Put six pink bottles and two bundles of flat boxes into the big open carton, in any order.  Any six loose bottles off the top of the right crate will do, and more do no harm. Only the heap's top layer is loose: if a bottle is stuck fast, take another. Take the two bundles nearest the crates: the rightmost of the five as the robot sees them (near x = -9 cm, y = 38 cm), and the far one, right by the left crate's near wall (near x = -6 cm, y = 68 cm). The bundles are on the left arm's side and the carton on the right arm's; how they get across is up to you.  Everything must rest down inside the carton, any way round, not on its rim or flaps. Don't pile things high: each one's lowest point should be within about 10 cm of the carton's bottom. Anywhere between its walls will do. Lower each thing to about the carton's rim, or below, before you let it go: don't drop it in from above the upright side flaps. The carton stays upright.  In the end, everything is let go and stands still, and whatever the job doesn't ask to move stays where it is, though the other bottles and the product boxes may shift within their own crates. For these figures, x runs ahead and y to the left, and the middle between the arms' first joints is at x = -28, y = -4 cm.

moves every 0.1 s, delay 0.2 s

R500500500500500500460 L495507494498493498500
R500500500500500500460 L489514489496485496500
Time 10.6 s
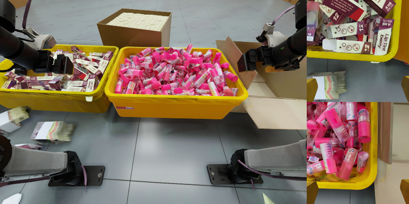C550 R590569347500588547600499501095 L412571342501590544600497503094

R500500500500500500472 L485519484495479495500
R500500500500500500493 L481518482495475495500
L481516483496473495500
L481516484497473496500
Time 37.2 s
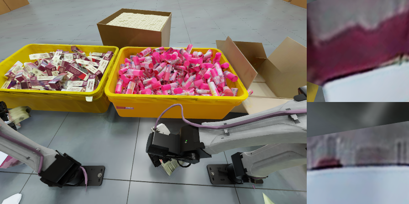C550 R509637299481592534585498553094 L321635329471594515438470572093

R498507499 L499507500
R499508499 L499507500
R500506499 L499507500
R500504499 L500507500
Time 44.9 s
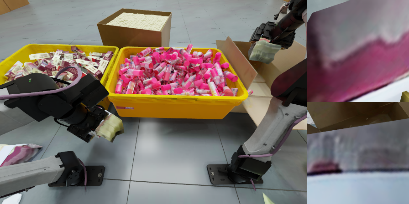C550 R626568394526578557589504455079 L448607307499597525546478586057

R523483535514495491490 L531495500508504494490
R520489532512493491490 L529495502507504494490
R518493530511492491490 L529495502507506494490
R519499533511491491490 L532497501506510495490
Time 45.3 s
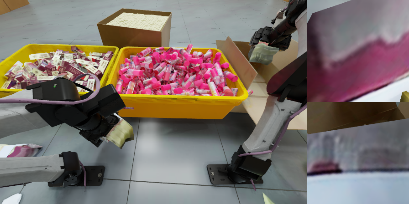C550 R633574401527577559590502457079 L457609305501597526555478580057

R516500530510493492490 L528496501506508494490
R513508526506493494490 L531497501506509494490
R510511524504492495490 L535499499505510494490
R508514523503491496490 L541502497505513495490
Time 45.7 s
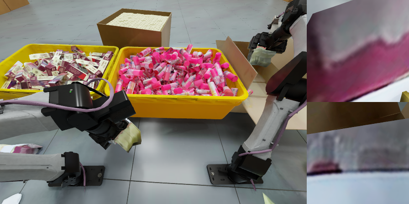C550 R638582407526576559592498462079 L465611303505596527563476574057

R507507520504492496490 L535499499505510494490
R505508517503492496490 L537499499505510493490
R503508515503491497490 L540499498504510492490
R501514515501491498490 L545502496504512493490
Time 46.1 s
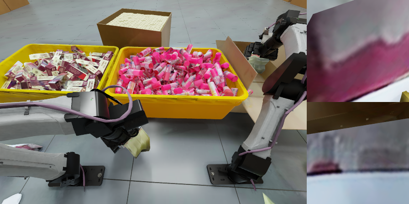C550 R639594410522581555594497467079 L473615301506596526571477567057

R500512514502492498490 L540498498504510493490
R499520511500492499490 L542496498504509491490
R496521509500492500490 L545494497503509491490
R495523509500491500490 L550497495503510491490
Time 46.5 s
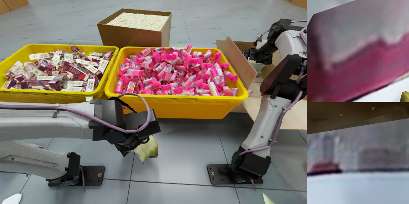C550 R638605410517585549596496473079 L483621299508596525578478559057

R497516511501492500490 L544496495503509491490
R496520511501492500490 L543498495503508491490
R495522511500491501490 L543500495502508491490
R494523509500491501490 L545502495502508492490
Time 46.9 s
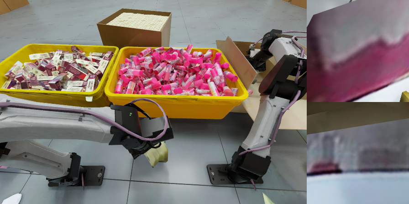C550 R637615409513589544598497478079 L492625297510596525582478553057

R495519510500492501490 L542500495502507491490
R495517509501493501490 L532501496502505491490
R495512509502493501490 L525500498502503491490
R496507509503494501490 L519502499502502492490
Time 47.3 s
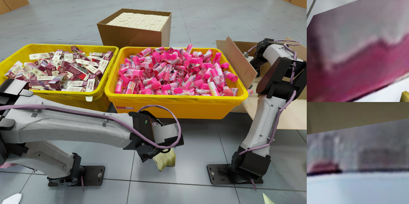C550 R636627408508592538599498483079 L500630296512596524585478547056

R497504510503494500490 L515504499501502493490
R497502510503495500490 L511504498501502495490
R497501510503495500490 L510502498501502495490
R497500510504496501490 L509503498501501496490
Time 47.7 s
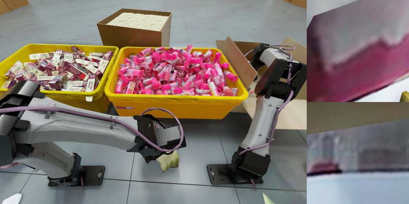C550 R635633407505594534599499487079 L504633296516596525585474546056

R497498510504496501490 L507505497501501497490
R497495511505496500490 L505506497
R497495511504496500490 L504506497
R497493511505496500490 L502505496
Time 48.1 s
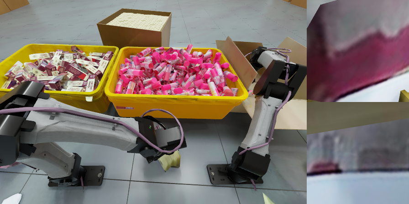C550 R635637407504595532599500488079 L505635296518595525584472546056

R497493511505496500490 L501504496
R497493510505497500490 L500504496
R497492510505497500490 L499504496
R497492510505497500490 L499504496
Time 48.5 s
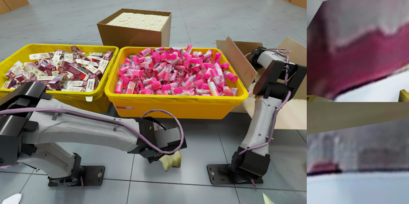C550 R635637407504595532599500489079 L506635297520595526584470546056

R497492510505497500490 L499504496
R497493509504497500490 L498504496
R498493508503498500490 L498504496
R498494506 L498503496
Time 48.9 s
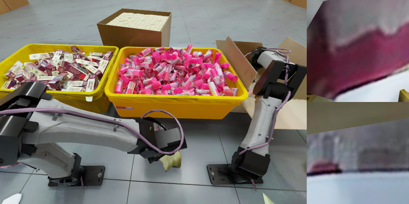C550 R634637408503594533599500490079 L507635296520594526584469545056

R499494505 L497503497
R499495502 L497503497
R500496501 L497503497
L498503497
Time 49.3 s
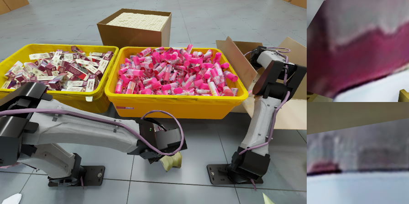C550 R634636410503593536600500492079 L507635296521594527584469545056

L498502497
R500501498 L498502498
R500501498 L498502498
R500501498 L498502498
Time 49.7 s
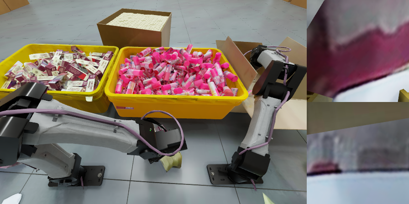C550 R634635410503593536600500492079 L507635296521594527584468545056

L498502498
L498502498
L498502498
L498502498
L498502498
R501477494500500500517 L494488495499501501539
R500454488500500500517 L491474492499501501539
